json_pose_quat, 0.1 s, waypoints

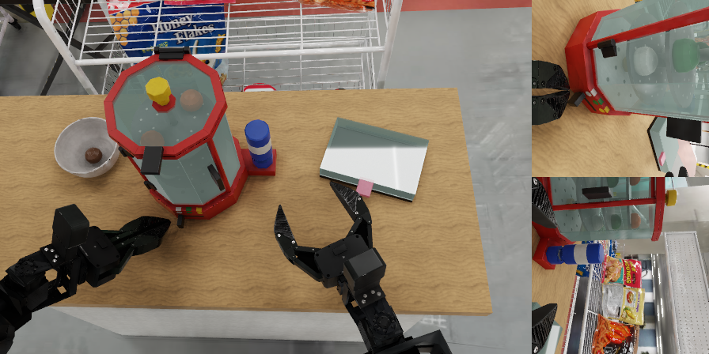R 482 -198 110, 91 42 -4, 42 -91 -1, 90. L 453 56 26, 56 -62 -54, -74 -67 0, 0. Camera 151 -204 851, 43 8 -90, 1 -100 -9
{"right": {"position": [0.482, -0.198, 0.110], "rotation": [0.150, -0.704, -0.151, -0.677], "gripper": 0.090}, "left": {"position": [0.453, 0.056, 0.026], "rotation": [0.193, 0.804, -0.354, 0.436], "gripper": 0.000}}

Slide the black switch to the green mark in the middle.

{"right": {"position": [0.482, -0.198, 0.111], "rotation": [0.147, -0.705, -0.151, -0.677]}, "left": {"position": [0.451, 0.032, 0.025], "rotation": [0.194, 0.803, -0.355, 0.439]}}
